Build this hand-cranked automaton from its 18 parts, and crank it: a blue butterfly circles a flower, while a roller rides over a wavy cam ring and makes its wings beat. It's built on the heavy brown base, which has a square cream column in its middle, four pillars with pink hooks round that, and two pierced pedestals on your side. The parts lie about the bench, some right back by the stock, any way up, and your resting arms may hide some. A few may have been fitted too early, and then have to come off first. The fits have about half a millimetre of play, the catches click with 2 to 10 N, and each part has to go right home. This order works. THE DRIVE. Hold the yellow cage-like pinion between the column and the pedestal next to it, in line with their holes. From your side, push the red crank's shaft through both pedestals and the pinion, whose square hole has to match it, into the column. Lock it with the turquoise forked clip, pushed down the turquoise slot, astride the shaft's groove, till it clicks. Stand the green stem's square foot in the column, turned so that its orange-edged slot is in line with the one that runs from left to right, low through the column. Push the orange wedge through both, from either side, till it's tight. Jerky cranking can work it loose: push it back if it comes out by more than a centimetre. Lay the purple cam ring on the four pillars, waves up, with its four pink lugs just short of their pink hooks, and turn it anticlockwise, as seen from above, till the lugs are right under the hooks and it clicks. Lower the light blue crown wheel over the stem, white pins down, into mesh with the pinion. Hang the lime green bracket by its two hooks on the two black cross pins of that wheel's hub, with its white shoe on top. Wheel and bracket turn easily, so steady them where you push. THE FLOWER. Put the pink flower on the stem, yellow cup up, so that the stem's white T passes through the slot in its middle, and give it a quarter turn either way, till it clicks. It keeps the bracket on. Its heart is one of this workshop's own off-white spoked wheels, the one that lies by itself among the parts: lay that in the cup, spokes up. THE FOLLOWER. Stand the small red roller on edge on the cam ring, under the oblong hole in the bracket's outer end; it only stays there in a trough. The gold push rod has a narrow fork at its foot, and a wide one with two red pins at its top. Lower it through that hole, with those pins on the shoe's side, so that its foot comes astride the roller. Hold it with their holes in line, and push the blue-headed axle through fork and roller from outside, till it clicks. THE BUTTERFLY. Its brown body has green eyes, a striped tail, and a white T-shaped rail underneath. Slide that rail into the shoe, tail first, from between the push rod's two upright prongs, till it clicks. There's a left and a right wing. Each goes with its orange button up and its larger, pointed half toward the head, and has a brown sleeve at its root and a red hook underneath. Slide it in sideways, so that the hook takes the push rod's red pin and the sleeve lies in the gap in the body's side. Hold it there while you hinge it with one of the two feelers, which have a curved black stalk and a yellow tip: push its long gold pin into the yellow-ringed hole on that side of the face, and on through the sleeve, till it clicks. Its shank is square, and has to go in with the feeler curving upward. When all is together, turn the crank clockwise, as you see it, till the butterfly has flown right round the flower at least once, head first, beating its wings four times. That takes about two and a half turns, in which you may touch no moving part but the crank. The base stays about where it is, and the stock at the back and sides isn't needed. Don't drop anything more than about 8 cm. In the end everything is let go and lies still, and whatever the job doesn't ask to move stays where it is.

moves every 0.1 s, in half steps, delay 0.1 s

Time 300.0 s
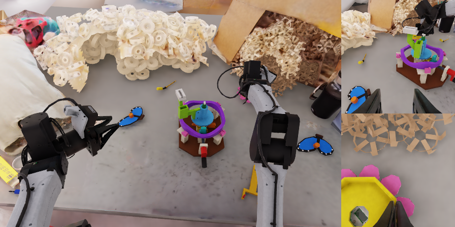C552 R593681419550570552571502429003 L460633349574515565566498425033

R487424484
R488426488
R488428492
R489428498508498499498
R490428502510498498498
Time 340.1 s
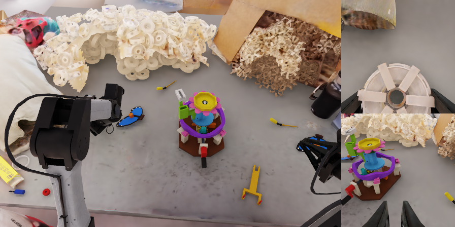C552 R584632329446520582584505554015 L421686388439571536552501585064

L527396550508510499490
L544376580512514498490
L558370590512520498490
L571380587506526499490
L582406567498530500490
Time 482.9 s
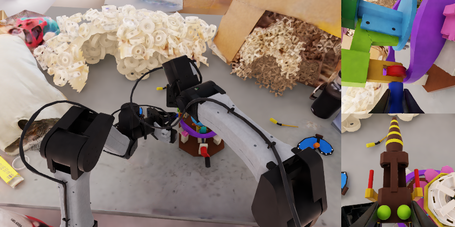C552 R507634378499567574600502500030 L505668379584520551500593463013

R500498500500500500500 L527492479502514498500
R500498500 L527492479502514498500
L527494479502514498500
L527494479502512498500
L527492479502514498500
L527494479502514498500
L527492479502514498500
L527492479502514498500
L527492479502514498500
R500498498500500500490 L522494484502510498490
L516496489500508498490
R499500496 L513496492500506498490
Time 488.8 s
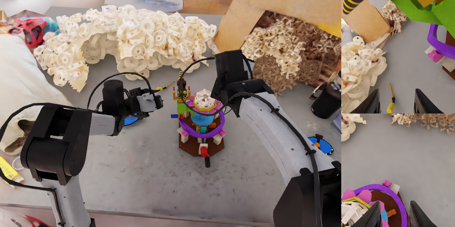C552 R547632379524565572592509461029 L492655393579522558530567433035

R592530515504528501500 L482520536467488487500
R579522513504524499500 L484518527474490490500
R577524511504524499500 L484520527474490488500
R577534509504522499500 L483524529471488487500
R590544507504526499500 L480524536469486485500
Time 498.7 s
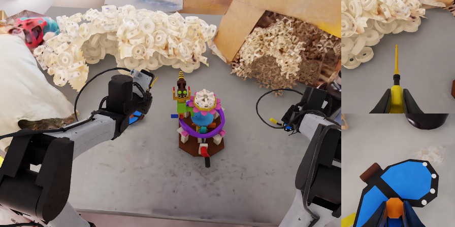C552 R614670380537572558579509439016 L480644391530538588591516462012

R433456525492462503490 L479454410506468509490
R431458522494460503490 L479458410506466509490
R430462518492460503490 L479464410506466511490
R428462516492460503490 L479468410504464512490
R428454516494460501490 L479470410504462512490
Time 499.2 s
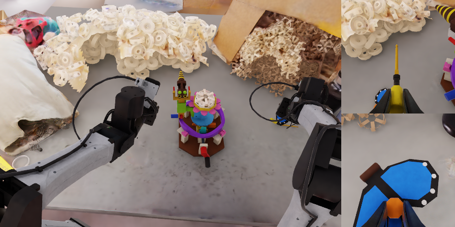C552 R605665385524575562590508456016 L483636374517536592594522474012

R428456516496460503490 L479472410504460512490
R425460511494460503490 L481476412504462512490
R424458509494460503490 L483476414504462512490
R424458507496460503490 L488468417506462509490
R421460503496460503490 L499460423509468505490
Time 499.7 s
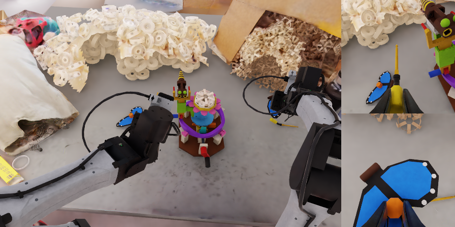C552 R595659389510576564597507477016 L489634357503536593594529485012

R421462499495460505490 L505462430509472503490
R423458499497460505490 L509476436505476503490
R420454497499460504490 L521486446503480506490
R420458493497458505490 L531488452505482505490
R419462489497460505490 L534488460507484503490
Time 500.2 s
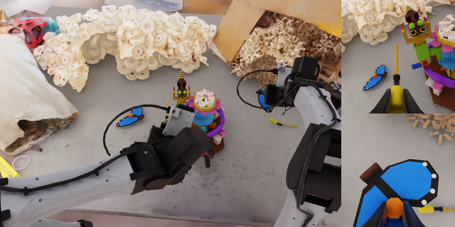C552 R584653390495577564600508498016 L501629345498536593595529491012

R411452489499454504490 L532488472507484503490
R402450486499450506490 L532486483507486503490
R418458483497460507490 L511484492507486503490
R415458480499458506490 L508486499507490505490
R413460474497456509490 L507486503509492505490
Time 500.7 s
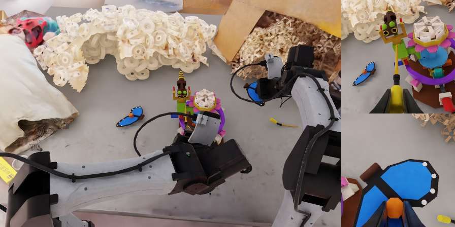C552 R571644391480575562597508522016 L512631341495537593596529494012

R423468474497462509490 L505484505509492505490
R416460473499460508490 L495484509509494505490
R412460468499456508490 L484484511507494505490
R422466468497462509490 L478480512509494505490
R417460465500460510490 L480480512509494505490
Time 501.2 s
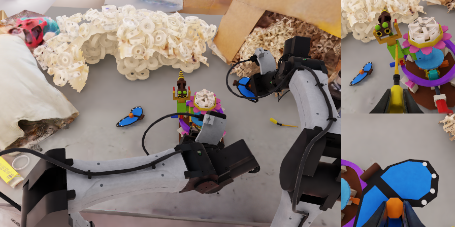C552 R560636388465573558590508543016 L515631342494536593596528495012

R412462460500458510490 L480482513507494505490
R423468462498462511490 L478484514507494507490
R418460457500460512490 L478484516507494507490
R415456453500458512490 L480486515507496505490
R430472459498466511490 L480486513507496505490
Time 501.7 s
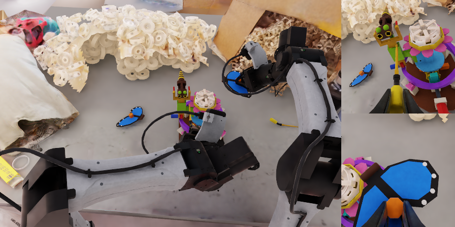C552 R549628384452570553579508560016 L515631344494535593596528496012

R435474460498468511490 L480488512505496507490
R440480459496470511490 L479492510505496507490
R438478460498470512490 L479492510505496507490
R437478462498472512490 L479494510505496507490
R441484463496476513490 L479494508503496508490
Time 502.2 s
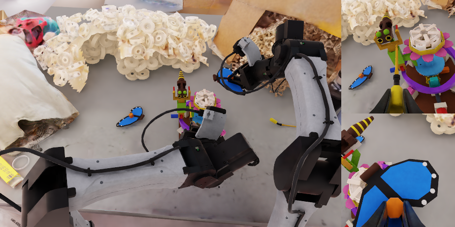C552 R541623380443567547569508572016 L516630345494534594596527496012

R446490470496482511490 L477496508503496508490
R453496475495486509490 L477496508503496508490
R456500479495488507490 L479496508503496508490
R462502480495490507490 L479498506503496508490
R464506482495492507490 L478498504503496508490
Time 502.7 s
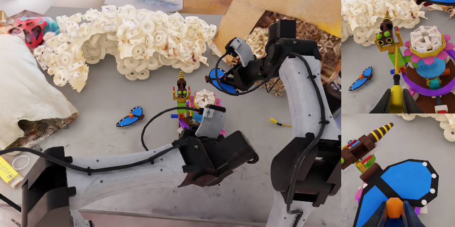C552 R536622379439566544564508576016 L516630346494534594596527496012

R467508483495494507490 L478498504503496508490
R467508483495494507490 L478498504503496508490
R469500485497496507490 L480496503503496508490
R475492484499496506490 L484490501503498504490
R479488481499498506490 L488488500
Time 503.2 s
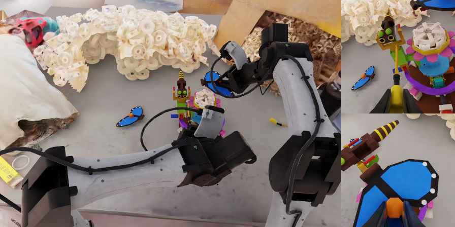C552 R533625379438567542563509577016 L514631346492534594595530497012

R483486481499498506490 L490488500
R482486479497498507490 L492488499
R482480477499496506490 L496490499
R482480479499496506490 L498494498
R487482482
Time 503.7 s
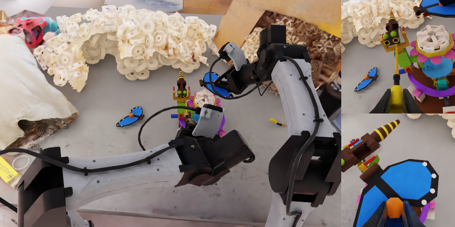C552 R532625379437566542562510578016 L513629346492533594595530498012

R492492487
R497502492
R499508496
R500508500
R500508502
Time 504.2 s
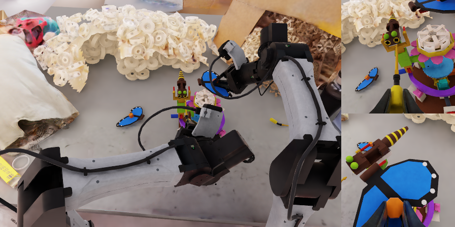C552 R531623377436565541561512578016 L513629346492533594595531498012

R500506502
R500506502
R500506502
R500506502
R500504502
R501502504
R501502504
R501502504
R501502504
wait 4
R495506507 L501500504500498498490
R490508512 L501498506
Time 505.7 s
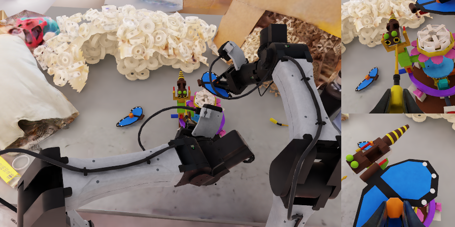C552 R531624377436565540561512578016 L513629346492533594595531498012

R484510515502500498490 L499498508
R485510519 L500498512501498496490
R488510522503502495490 L500500512
R490510524503504493490 L502502512
R494510523503504493490 L504502510
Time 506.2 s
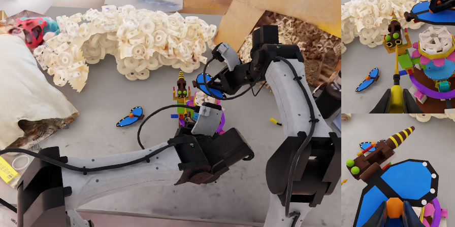C552 R526626378435566538560514579016 L512629347491532594595530499012

R495508521503504493490 L504504510
R499506516505504495490 L502504512
R500506514505504495490 L502506512
R502506512506504497490 L502506512
R504510510 L504506510
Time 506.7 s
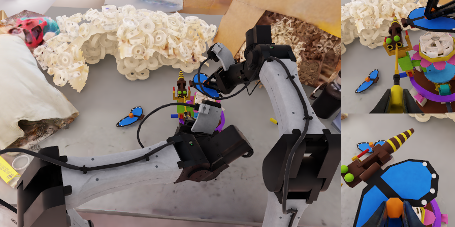C552 R524627380436566539560512579016 L512628349491532594596529499012

R505512505 L504508510
R505510505 L504508510
R505510503 L504508512
R503508504 L504510512
R502506502 L504510512
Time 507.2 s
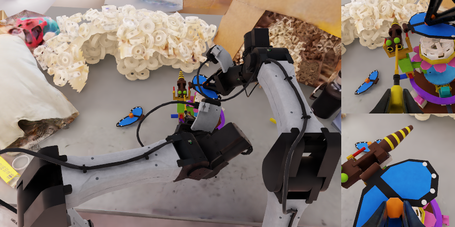C552 R524630381436566539561513578016 L512628350491532594596529499012

R502504502503502495490 L504510512
R504502501503502495490 L504512512
R504500501505502495490 L504512512
R504504501506502497490 L504514512
R504506501504502497490 L504514513
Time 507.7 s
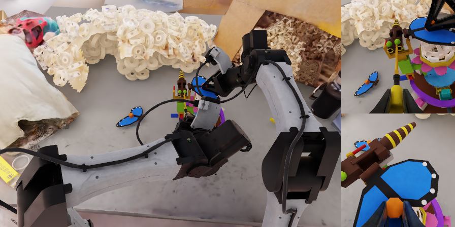C552 R524632381436567538561513578016 L512627351491532594596529499012

R504500499504502497490 L504514513
R504494499503502495490 L504514513
R504494497503502495490 L504516513
R504494497503502495490 L504516513
R506496497503502495490 L504516513
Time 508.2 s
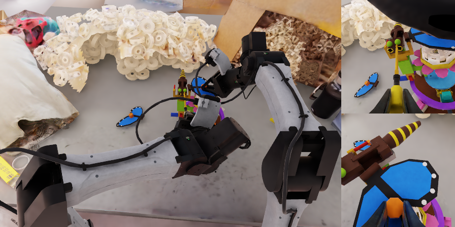C552 R524633382436566539561513578016 L512627352491532594596529499012

R506496497 L504516513
R505496495 L504518513
R503496495 L506518511
R501498496 L506518509
R502498498 L506518509
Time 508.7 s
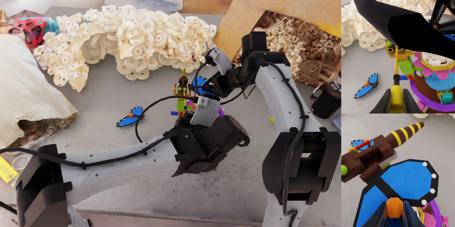C552 R524632381438567540562511578016 L512627353491532594596529499012

L506518509
L506518509
L505518507
L505516503
L504516501
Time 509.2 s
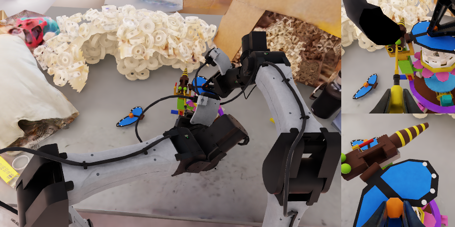C552 R524632381438567540562510578016 L512627354491531595596528500012

L502512500
L502512500
L502512500
L502512500
L502510498
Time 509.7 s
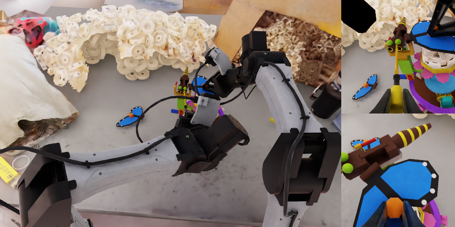C552 R524632381438567540562510578016 L512628354490531595596528501012

L502510498
L502510498
R500498498 L503508493
R500494498 L504508489
R500490498 L504506487
R500488500 L504506487496504503490
R505484503502504502490 L501504484496504503490
R507480507504506501490 L501502482496504503490
R510480509506508501490 L499502482496506503490
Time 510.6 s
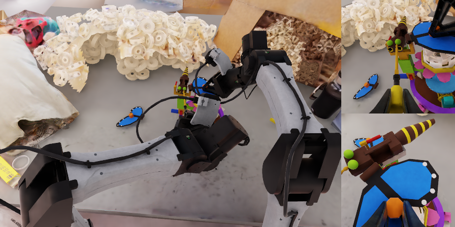C552 R524632380438568539562513578016 L512628354490531595596528501012

R510478509507510503490 L497502482496506503490
R511476506507512503490 L495502483496508503490
R512474508509514503490 L495500483494510503490
R514474510509514503490 L493500483494510503490
R516474513511514502490 L493500483494510503490
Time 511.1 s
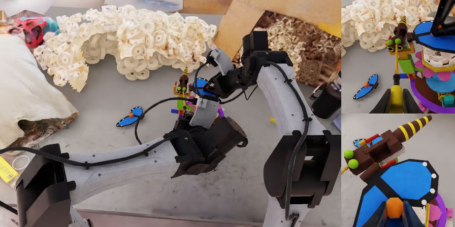C552 R525631379439568540565515574016 L512628354491530595596529500012

R516476513510514500490 L493500483494510503490
R516476513510516500490 L495498483494510503490
R516474513510516500490 L492478487502506500490
R516474513511516502490 L490460489509504494490
R517472515511516502490 L488454490511502494490
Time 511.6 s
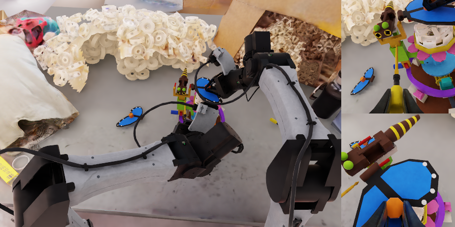C552 R526630379442568544570515570016 L512636352496538592593535490012

R519474515511516502490 L488444492512502490490
R517476515511512502490 L491436493514502487490
R515478516510510500490 L489438494516500487490
R511480516512506500490 L487440494516500487490
R509480515512506500490 L489442494514500487490
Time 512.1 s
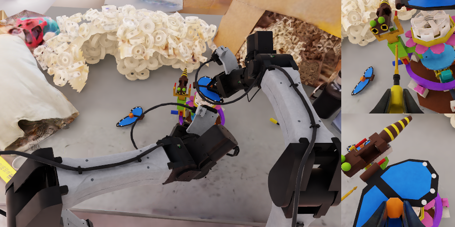C552 R527629379443568546573516566016 L511637350499539592592536486012

R509480515512504500490 L489442494514500487490
R509480515512504500490 L487440494514500486490
R506480513510504500490 L487442494514500486490
R506486509508502501490 L487442494514500487490
R501494504 L487440496516500487490
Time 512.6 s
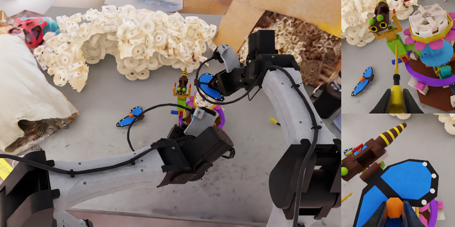C552 R528627380444566551575513565016 L510637349502540592591537482012

R500500502 L487442496516500487490
L488442498516498485490
L490440500516496485490
L492440501516494485490
L490442502514494486490
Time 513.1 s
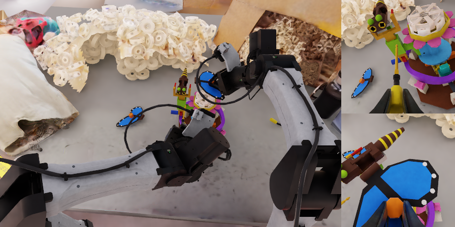C552 R529626381444565552575512565016 L510637348505540592590538479012

L490442500514494486490
L490446502514494486490
L492458501511494490490
L496476503507496495490
L500490502
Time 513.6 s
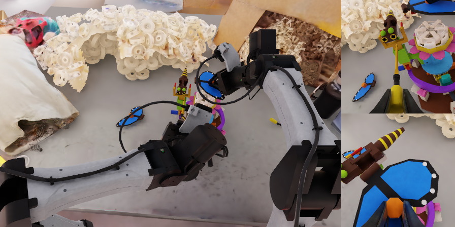C552 R529626381444565552575512565016 L508630349505534594593533483012

L502494502
L504496499
L504498499
hold
hold
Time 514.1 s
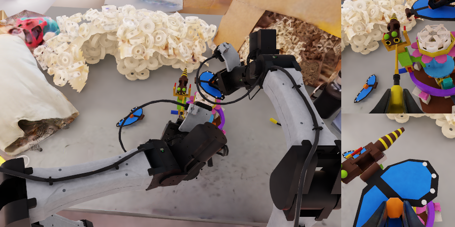C552 R529626381444565552575512565016 L508629349504533594593532484012

L500504500
L502504500
L502504500
L502504500
L500504500
L500504500
L502504500
L502504500
L502504500
hold
L500504500
hold
L500504500
L500504500
L500504502
L498504502500502498490
L498504502
L498502502
L494504503
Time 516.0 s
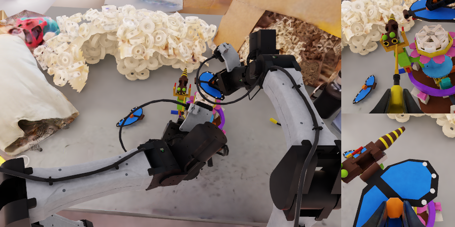C552 R528627381444565551575513565016 L509629349506533594593532483012

L492504503
L492504503499500496490
L490502504
L492498503
L494494501
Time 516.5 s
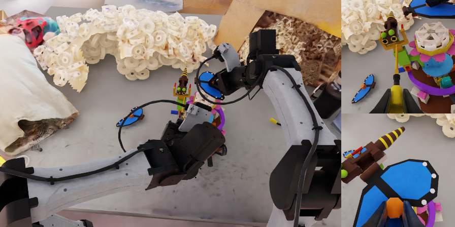C552 R528626381444565551575513565016 L508631350506534594593532482012

L496490501503500493490
L496492503
L496494503
L497494505
L499494504
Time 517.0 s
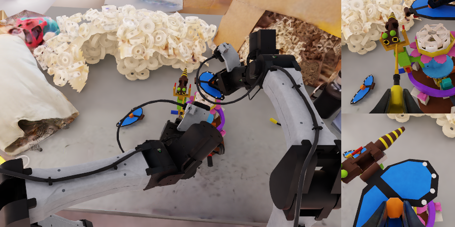C552 R528626381444565551575513565016 L508630350507533594594530483012

L499494506
L499494506
L499496508
L501496508
L501496506
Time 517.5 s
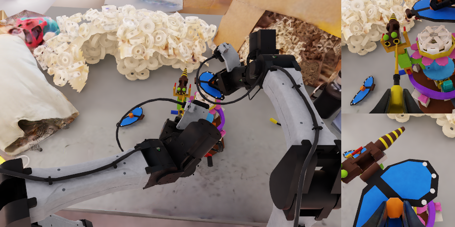C552 R528626381444565551575513565016 L508630351507533594594530483012

L503498504
L503498504
hold
hold
hold
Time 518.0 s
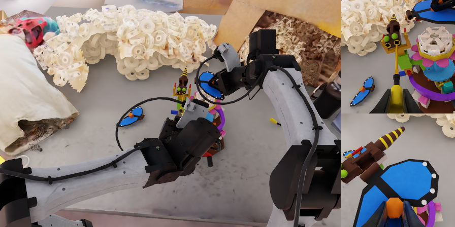C552 R528626381444565551575513565016 L508629352507533594594529483012

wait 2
L503498504
L503498506
L505498505
L505498505
L505496505
L505494507
L505494507
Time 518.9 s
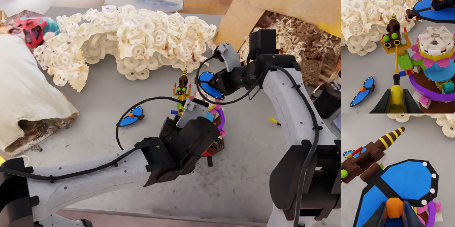C552 R528626381444565551575513565016 L508630353507533594594530483012

L505494507
L505496507
L506496509
L506496511
L506498511
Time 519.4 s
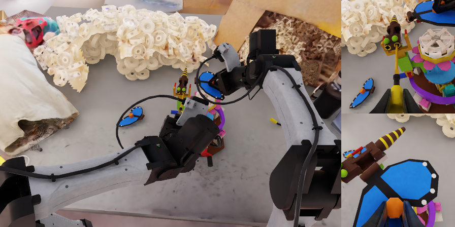C552 R528626381444565551575513565016 L508630354507533594594529483012

L506498511
L506498511
L506498511
L506498509
L505498505
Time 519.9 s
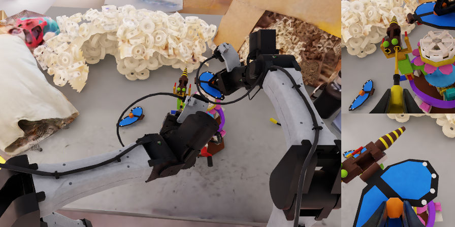C552 R528626381444565551575513565016 L508630356507533594594529483012

L505498503
L502498502
L502498502
hold
hold
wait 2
